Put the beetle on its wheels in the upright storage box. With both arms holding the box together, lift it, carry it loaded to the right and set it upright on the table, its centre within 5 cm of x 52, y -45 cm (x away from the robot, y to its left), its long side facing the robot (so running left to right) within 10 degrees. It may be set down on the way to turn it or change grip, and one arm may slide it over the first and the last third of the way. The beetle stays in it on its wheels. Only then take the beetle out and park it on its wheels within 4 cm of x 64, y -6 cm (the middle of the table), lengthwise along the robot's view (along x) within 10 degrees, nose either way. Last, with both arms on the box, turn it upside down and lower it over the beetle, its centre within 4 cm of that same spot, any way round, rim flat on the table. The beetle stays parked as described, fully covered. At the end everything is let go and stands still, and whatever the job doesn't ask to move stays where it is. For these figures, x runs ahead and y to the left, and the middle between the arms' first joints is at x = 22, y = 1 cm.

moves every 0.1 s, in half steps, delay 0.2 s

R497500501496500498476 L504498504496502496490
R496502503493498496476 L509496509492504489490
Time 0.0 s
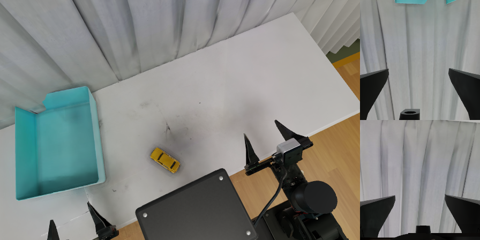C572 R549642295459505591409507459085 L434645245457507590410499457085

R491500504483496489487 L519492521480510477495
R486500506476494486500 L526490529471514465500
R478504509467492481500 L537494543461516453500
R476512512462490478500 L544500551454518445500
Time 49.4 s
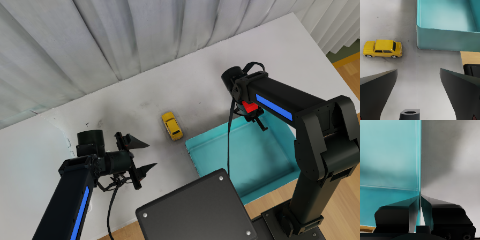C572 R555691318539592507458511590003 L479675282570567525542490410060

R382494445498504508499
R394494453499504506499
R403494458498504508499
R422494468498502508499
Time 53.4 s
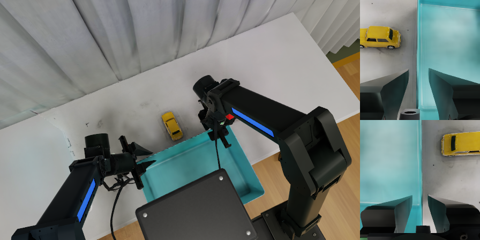C572 R522689303486597481459512591026 L479688283570567524541489410027

R492494503478504556500
R493496501478502554500
R494496499479502550500
R495492497482502545500
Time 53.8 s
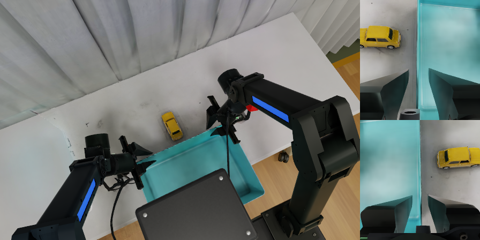C572 R522689303454583469460511591026 L479688283570567524541489410027

R494492499488502532500
R494494499494500521500
R494496499496500512474 L500498500500500500473
R496496500499500506474 L500498500500500500473
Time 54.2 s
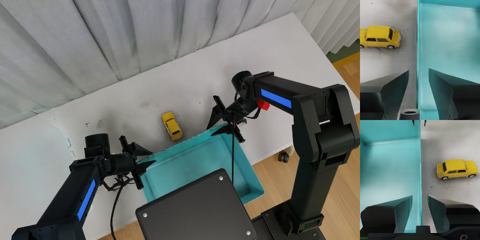C572 R522688303438569463459511590026 L479688283570567524541489410027

R496498500498500504489 L500498500500500500487
R496498500
R496498500
R497498501
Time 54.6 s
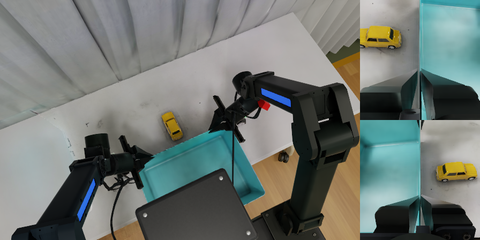C572 R522688303437568463458511590003 L478688283570567524542489410003

R497496501
R497498501
R498498499
hold
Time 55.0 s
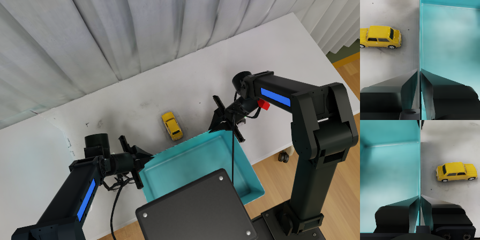C572 R522688303436567462458511590003 L478688283570568524542489410003

hold
R496498498
hold
R498492499501502503499 L501496498502500501498
R497488501 L502490501
R499474502507500504499 L502478501508500502498
R499462502509500504499 L502466501510500503498
R499448502513500506499 L503452504515500505498
R499440502516500508499 L503444504517500506498
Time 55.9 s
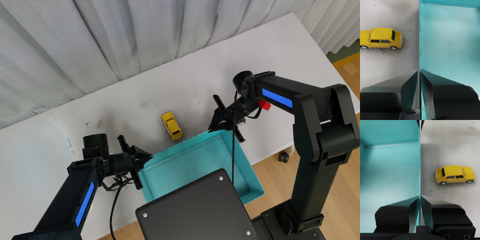C572 R521684303435567465458506590003 L478684283568568527542494409003

R501428503522502509499 L503432504522500509498
R500418504526502511499 L502422505527500509498
R496412507530500515499 L500416509532500512498
R496410512534500517499 L500414509535500515498
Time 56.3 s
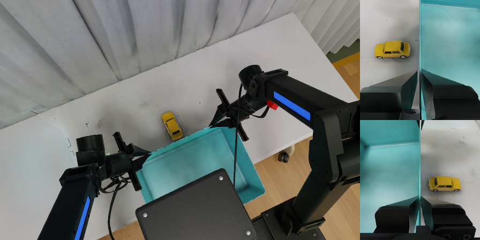C572 R521671304430567474458491590003 L477671284564568537542510410003

R495408515538500519499 L498412513538500517498
R493408519542500519499 L495410518542500519498
R486402533546502521499 L488406532546502521498
R479396546549502522499 L484400546547502522498
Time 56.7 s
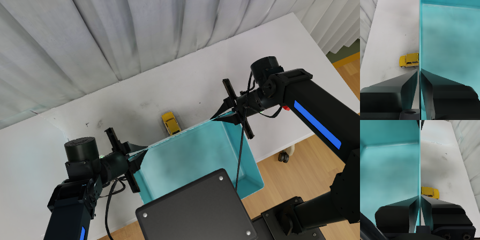C572 R520655306423563489460466585003 L477655285556564552540534415003

R474394561552500526499 L476398562553500524498
R469392572556500526499 L472396569557500524498
R467406575558500527499 L469410574559500525498
R467416575558500527499 L469420574559502525498
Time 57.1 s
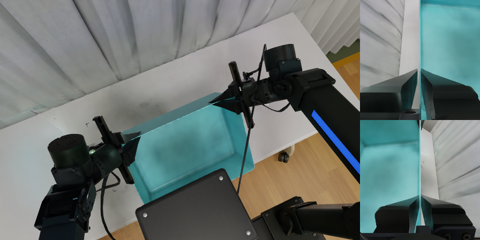C572 R516639314415553506467439572003 L473638294549554569533561428003

R468438573560500528499 L470444572560502528498
R468458569562500529499 L471462566560500528498
R467470571563500530499 L471474566563500530498
R466466572568502530499 L469472570568500530498
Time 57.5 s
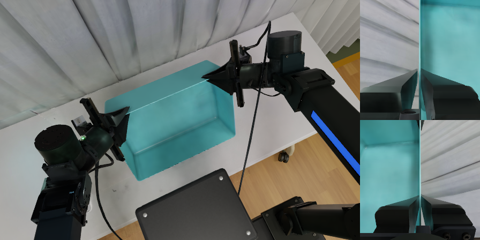C572 R511631326409535520478416549003 L467631306542537583522584451003

R470464568570502531499 L473470567568502530498
R474462561568502530499 L475468559566502529498
R480466544559502525499 L482472540557502524498
R486468529552502522499 L491476527550502521498
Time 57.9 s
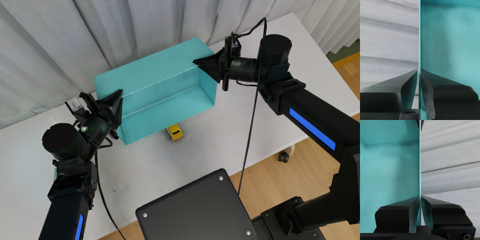C572 R506633338405513528493402520003 L462633318538515591508598481003

R492484516541502516499 L496490512540502518498
R495500506534504513499 L501504503533502514498
R497518501528504512499 L504524497528502512498
R500530500526504511499 L502536496526500511498
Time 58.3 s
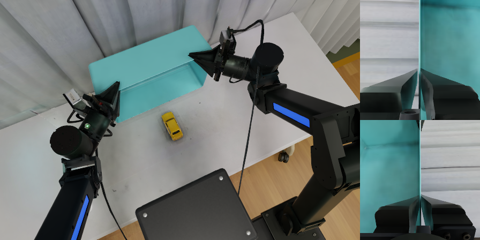C572 R504636342404500528501400502003 L460636322538501592500600499003

R500530500524504510499 L503536495524500510498
R500526500522504509499 L504532496522500509498
R500514500521504508499 L504520496521500508498
R501508498519504507499 L503514495517500506498
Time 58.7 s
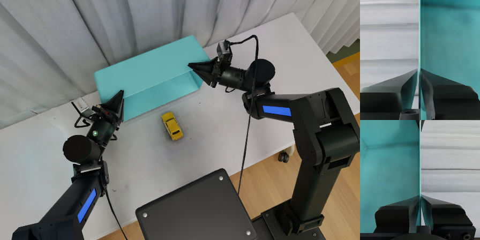C572 R504649341404496528503400497003 L460648321539497592498600504003

R500510500512504504499 L504512496511500505498
R499512502505504503499 L504514496507500504498
R502512496 L506514492
R504510493 L508514488499498502498
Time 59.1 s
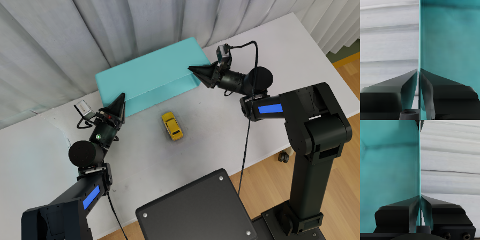C572 R504649341404491527506401489003 L460649321539491592495599512003

R510514480496506498509 L513516475496498500509
R515516470493504496500 L518520464492500498500
R520522456489504495514 L523526454489500495514
R525526450489502495500 L527528446487500494500
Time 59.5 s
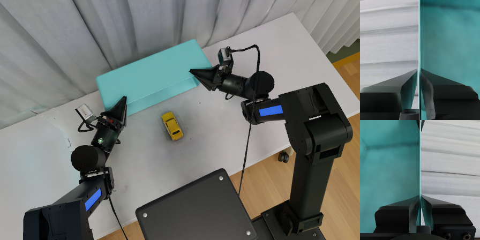C572 R506650337404491528506401488004 L462650317539492592494599512004

R525526450491504496500 L527530446488500492496
R524522452493504496492 L524526447490498493492
R521522459495504497493 L521530454490498493500
R518526464496504496500 L518532460488498492500
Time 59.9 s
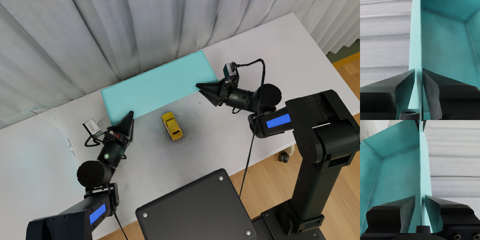C572 R511654326404497528503400497013 L467654307539496592496600506009

R513522475495504497500 L513526471490498493500
R508518484495504497500 L508520479492498494500
R504512493 L504516488492500494500
R501510498 L501514494492500494507
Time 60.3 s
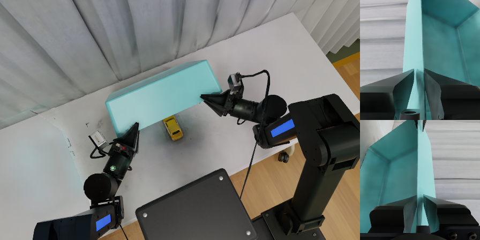C572 R513657321404498528501400499012 L470657301539498592496600504012

R502508501 L500512496495500493500
R502508501 L500512496495500493500
R502508501 L500512496494498495500
R500508500 L500514496494498495500
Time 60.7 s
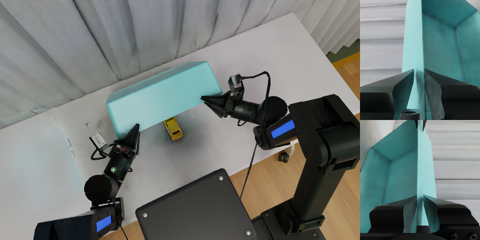C572 R513657320404498528501400499012 L470657301539498592497600503013

R501506503 L499510497496498496500
R500506504 L500508500
R499506502 L500508500
R499504502 L500508500
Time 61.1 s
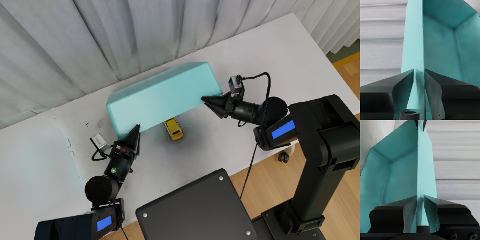C572 R514657320404499528501400499012 L470657300539498592499600503013

R499504502 L500506500
R499504502 L500506500
L500506500
L500506500
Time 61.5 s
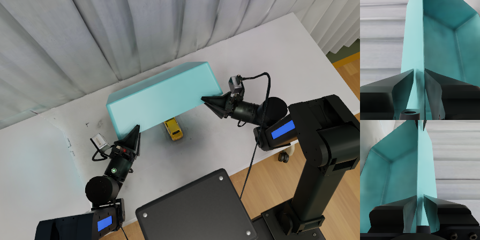C572 R514658320404499529501400499012 L471658300539498592499600502013

L500504500
L500504500
L498504499
L500504500
L500504500
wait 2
R500502500500500500540 L500502500498500499540
R500500500500500500540 L500502500498500499540
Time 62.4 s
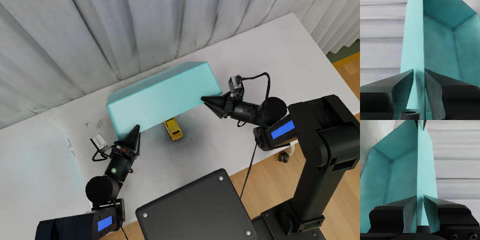C572 R513658320404499529501400499012 L470658300538498592499600502013

R503482504510500503540 L499482502509500504540
R504474504516500504539 L498462504518500505538
R503478504513500502527 L498464504517500506526
R501482503510500503510 L498472504513500504510
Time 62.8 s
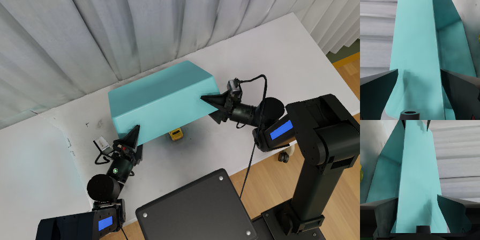C572 R513661320404502529500400506074 L471663300538505592502600494073

R499492502506500501500 L498482504508500502500
L499490502
L500494500
L500496500
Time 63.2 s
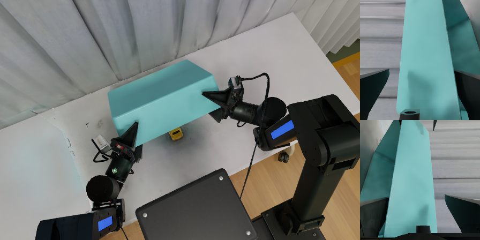C572 R513658320404500529501400501084 L471660300538501592500600498083

R506510501509496496500 L496504496505504512500
R514518503520494492500 L491516491509508522500
R520526501530488488500 L487526487512512533500
R521528499540486487500 L488532485513514540500
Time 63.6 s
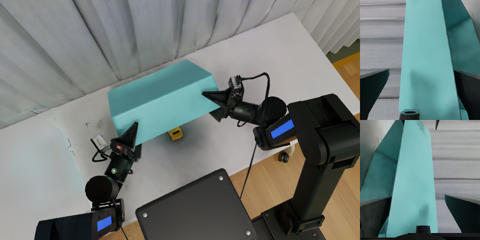C572 R515660321404500528498400496084 L470660299540500592494600502083

R516528495546486485500 L493532483514516543500
R514528489549484482500 L498532481517516547500
R512532481552486481500 L509538478517516551500
R511536474555486479500 L515542474517514555500
